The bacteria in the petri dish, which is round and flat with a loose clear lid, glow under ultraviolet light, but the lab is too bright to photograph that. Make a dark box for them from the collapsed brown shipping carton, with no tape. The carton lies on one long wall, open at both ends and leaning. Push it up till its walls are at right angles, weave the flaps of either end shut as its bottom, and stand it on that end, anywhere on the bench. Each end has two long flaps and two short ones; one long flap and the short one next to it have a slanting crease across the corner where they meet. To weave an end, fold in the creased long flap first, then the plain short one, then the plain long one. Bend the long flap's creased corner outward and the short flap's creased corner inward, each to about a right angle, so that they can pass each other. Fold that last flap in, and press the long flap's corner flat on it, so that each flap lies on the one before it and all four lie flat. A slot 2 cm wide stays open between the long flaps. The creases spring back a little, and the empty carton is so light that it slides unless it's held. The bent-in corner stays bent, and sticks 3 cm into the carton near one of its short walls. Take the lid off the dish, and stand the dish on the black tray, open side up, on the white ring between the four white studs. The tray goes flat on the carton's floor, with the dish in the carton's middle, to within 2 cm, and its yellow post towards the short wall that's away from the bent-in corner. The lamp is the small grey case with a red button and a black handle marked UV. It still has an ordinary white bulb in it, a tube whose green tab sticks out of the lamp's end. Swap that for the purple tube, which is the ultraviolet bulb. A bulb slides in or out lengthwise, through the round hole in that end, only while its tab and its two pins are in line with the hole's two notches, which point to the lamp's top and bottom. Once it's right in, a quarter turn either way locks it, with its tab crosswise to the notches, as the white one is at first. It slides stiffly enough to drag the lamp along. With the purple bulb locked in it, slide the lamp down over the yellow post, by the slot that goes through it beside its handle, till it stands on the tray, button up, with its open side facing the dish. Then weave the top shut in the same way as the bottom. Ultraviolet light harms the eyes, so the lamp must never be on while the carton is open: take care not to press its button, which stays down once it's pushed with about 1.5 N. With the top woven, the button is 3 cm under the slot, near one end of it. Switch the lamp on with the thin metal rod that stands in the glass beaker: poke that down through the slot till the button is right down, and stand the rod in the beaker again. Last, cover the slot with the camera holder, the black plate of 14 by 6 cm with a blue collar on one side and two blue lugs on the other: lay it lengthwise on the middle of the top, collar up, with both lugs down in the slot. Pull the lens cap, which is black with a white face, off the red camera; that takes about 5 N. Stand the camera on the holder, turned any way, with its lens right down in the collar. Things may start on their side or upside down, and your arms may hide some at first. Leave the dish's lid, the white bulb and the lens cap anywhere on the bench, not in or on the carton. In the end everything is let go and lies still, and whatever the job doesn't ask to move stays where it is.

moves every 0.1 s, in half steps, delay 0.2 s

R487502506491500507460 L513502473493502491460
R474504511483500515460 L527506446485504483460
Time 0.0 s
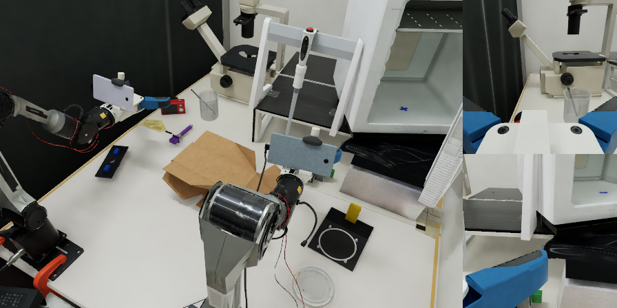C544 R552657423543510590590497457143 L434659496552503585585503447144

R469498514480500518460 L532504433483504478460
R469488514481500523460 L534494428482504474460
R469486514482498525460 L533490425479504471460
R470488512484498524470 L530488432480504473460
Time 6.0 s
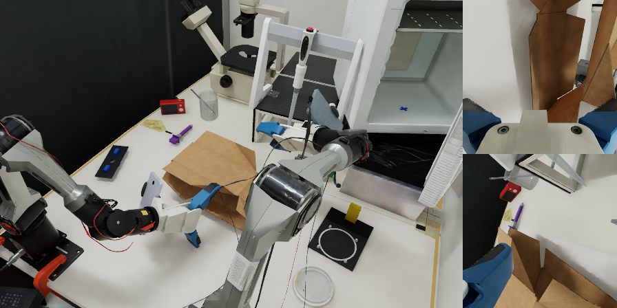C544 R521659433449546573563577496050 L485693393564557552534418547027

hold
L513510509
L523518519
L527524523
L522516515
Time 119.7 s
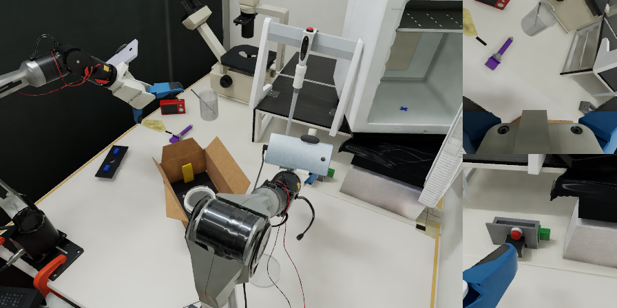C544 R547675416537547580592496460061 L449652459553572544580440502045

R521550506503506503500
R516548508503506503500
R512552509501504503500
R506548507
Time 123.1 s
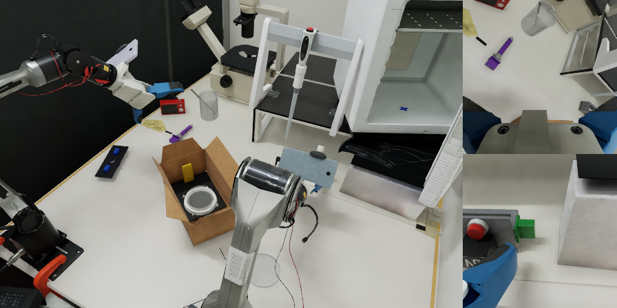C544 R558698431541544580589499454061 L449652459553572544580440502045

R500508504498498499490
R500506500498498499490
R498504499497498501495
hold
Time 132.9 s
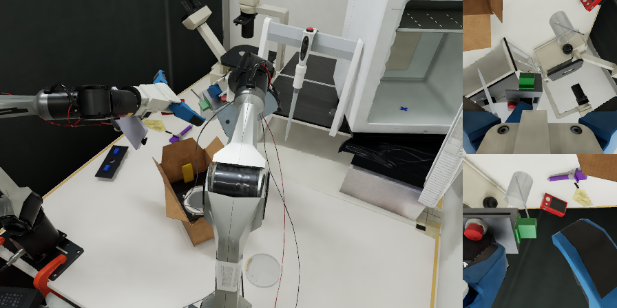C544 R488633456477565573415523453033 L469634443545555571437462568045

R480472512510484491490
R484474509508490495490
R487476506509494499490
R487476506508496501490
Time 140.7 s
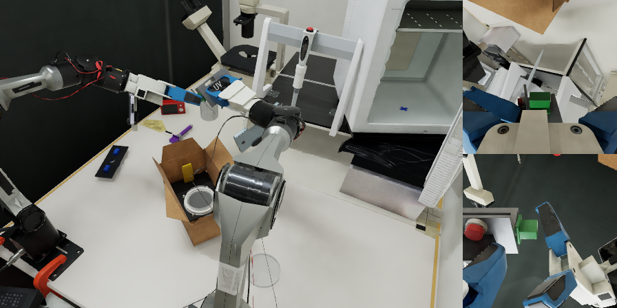C544 R486630454449523583424534444033 L475642452588546507468549581024

R506508500506496513490 L495506490483506489490
R508508501505498510490 L496508488487504491490
R506508502501500509490 L497506490488502493490
R506506502497502507490 L493508491494500498490
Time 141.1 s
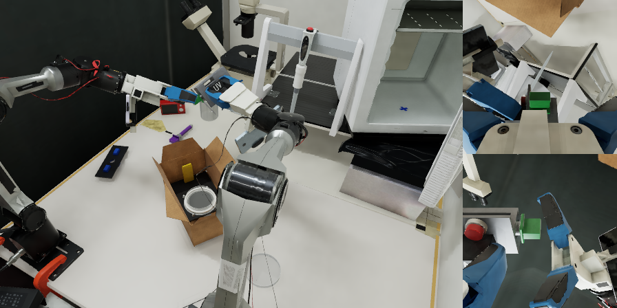C544 R486630454446518582425535444033 L474642451591541500474558577024

R505504504495502507490 L491508490500498500490
R505504504493502506490 L489508489502496501490
R505502504496502505490 L488508491
R503500503 L488506491
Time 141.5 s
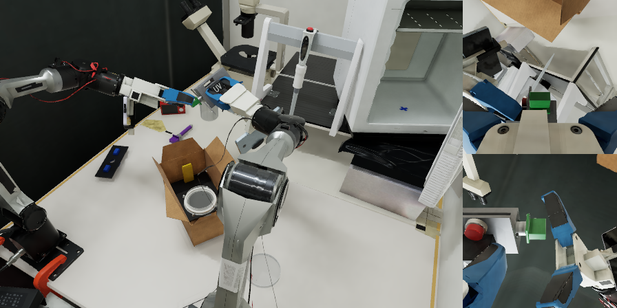C544 R486631454446517582425534444033 L473643450591541499475559577024

L488506493502496501490
R499498502497500503490 L491504496
L494502500
hold
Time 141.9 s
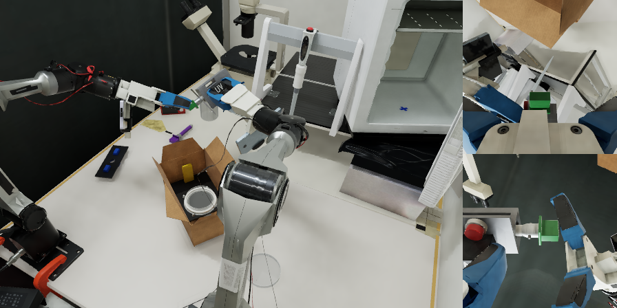C544 R487631454447518583424533444033 L471644448591542500474558577024

hold
hold
hold
hold
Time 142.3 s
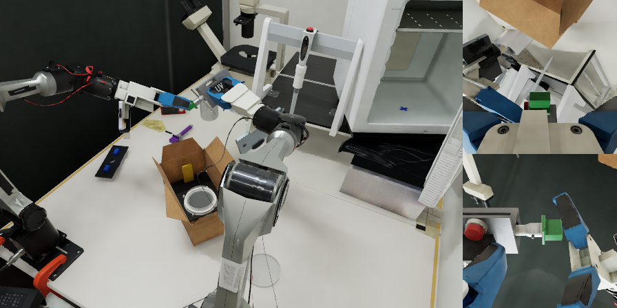C544 R487631455447518583423532444033 L470644447591542500473558577024

hold
hold
L502496501
L503496499
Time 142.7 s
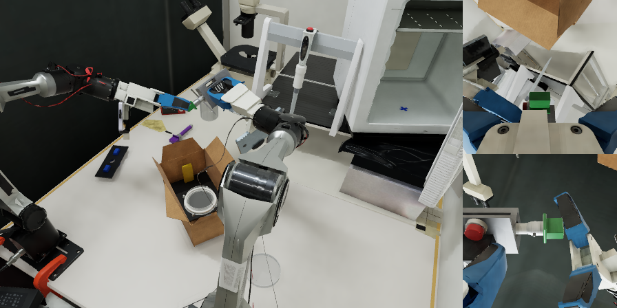C544 R487631455447518583424532444033 L470645448591542501472557577024

hold
hold
L479510483
L455520466
L454522465
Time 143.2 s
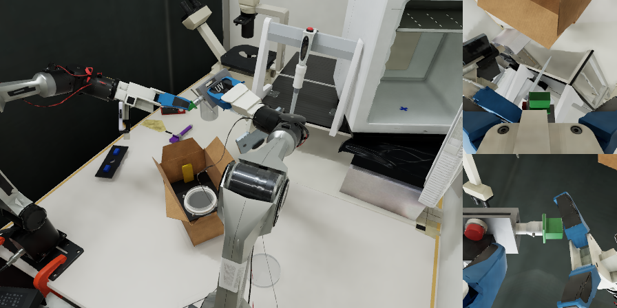C544 R487631455447518583424532444033 L470645447591542501472558577024

L447524460
L442526456
L450522457
L447528482499496508490
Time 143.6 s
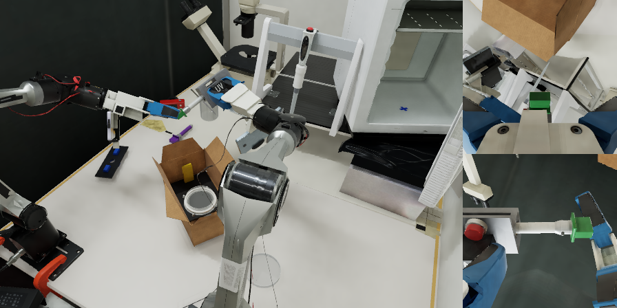C544 R487631455447518583424532444033 L461649442591542503471557577024

L443538504497488518490
L452538507495488518490
L457546528497486525490
L459550551499484532490
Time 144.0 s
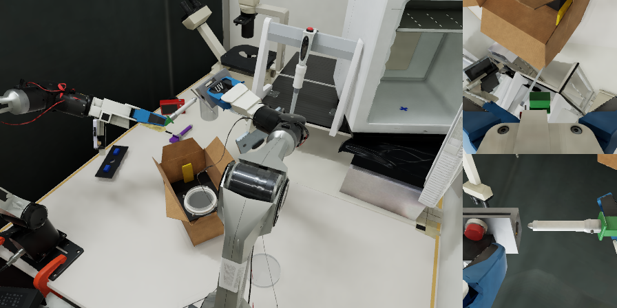C544 R487631455447518583424532444033 L453652440589545506466556576024

L464542555501484530490
L469546563502484533490
L473556569502482535490
L477554566500484532490
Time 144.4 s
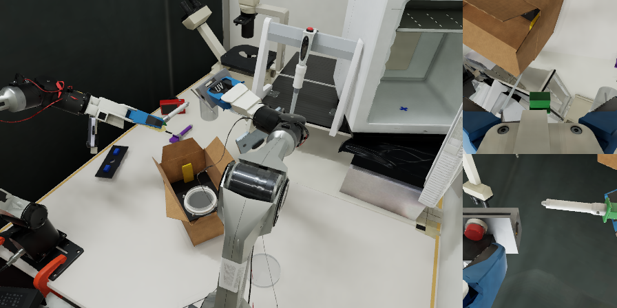C544 R487631455447518583424532444033 L447658446581557513453550573024

L486562565500486532490
L495570562500488532490
L500572562502488533490
L507576559505490532490
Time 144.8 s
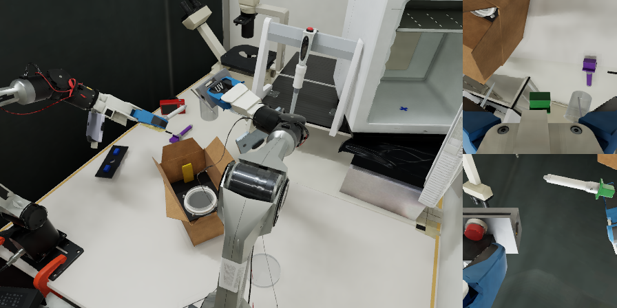C544 R487631455447518583424532444033 L444666456569570519440540569024

L515578555507492533490
L520580555509494531490
L514558542508496523490
L491548550512490520490
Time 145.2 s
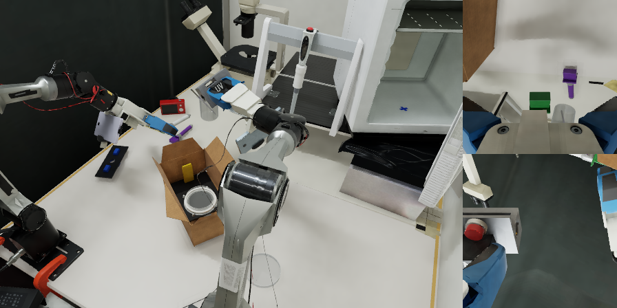C544 R487631455447518583424532444033 L446679463554581523431528567024

L470542561514484520490
L459544574517480522490
L470532557513486516490
L462522554515486512490
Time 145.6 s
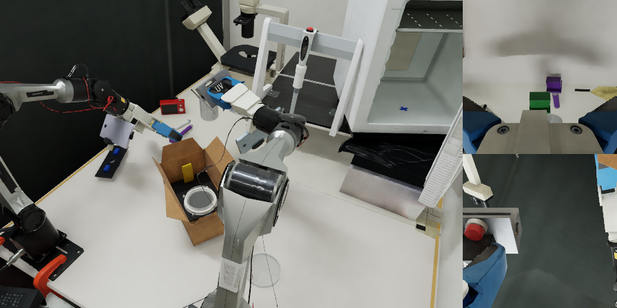C544 R487631455447518583424532444033 L444687469543586529424517563024

L449520553515484510490
L436522559517480511490
L446520552513484509490
L454522547508486507490
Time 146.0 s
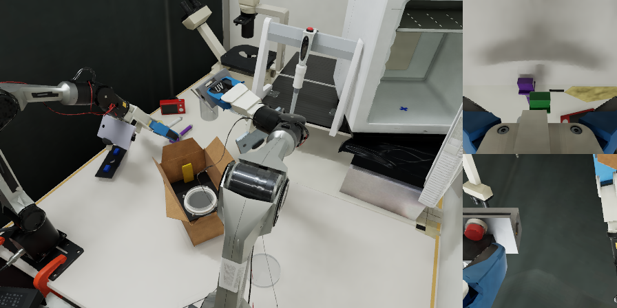C544 R487631455447518583424532444033 L437691477534586538418507557024

L461524541505488504490
L463526535503490503490
L469524531503492503490
L475520525501494503490
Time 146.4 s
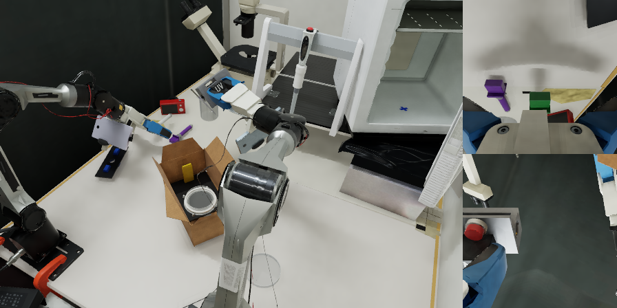C544 R487631455447518583424532444033 L429694483528585544413502550024

L486522518
L492524514
L498526510
L497526507
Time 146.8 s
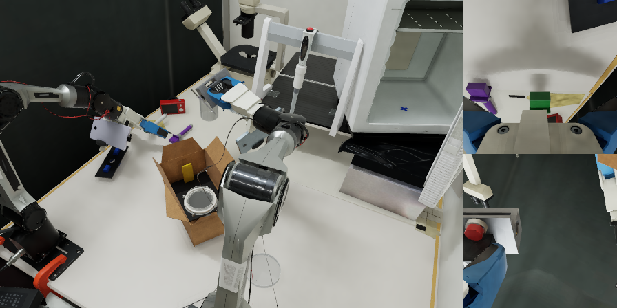C544 R487631455447518583424532444033 L426696486526586545412502547024

L496526509
L496524509
L498518510
L499514508
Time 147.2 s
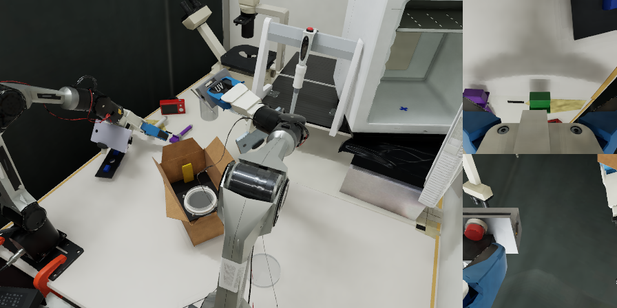C544 R487631455447518583424532444033 L426699486526586545412502547024

L499510508
L497508507
L497508507
L498508506
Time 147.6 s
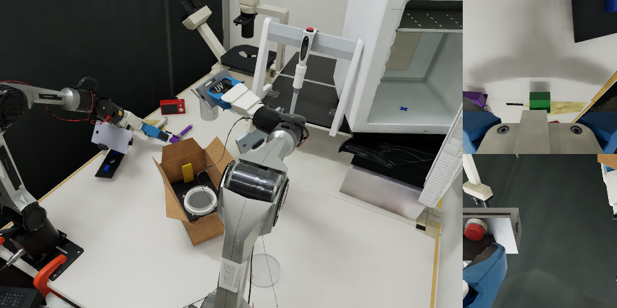C544 R487631455447518583424532444033 L426700486526586545411502546024

L498508506
L499504504
hold
hold
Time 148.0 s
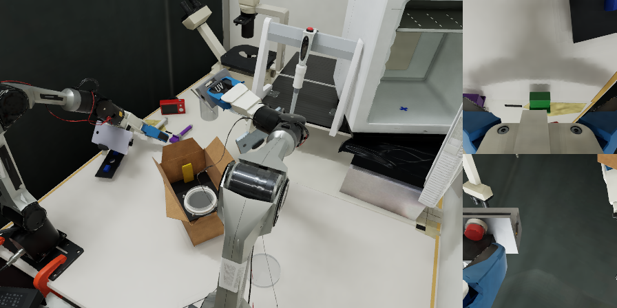C544 R487631455447518583424532444033 L426701487525586545412501547024

hold
hold
L500500500500500500525
L500500500500500500525
L500500500500500500516
